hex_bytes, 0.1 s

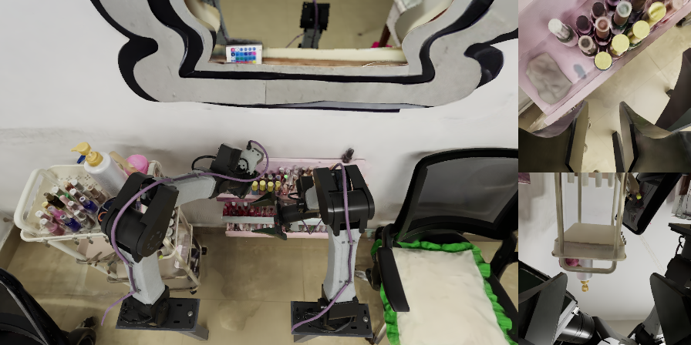R -10 848 385, -89 45 -2, 7 9 -99, 87. L -47 829 489, 44 75 49, 75 -1 -66, 33. Camera 950, 0 83 55, 100 0 0

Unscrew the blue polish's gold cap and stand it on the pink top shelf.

8137FF82280A7E58270008037FE7FD800800800A0E
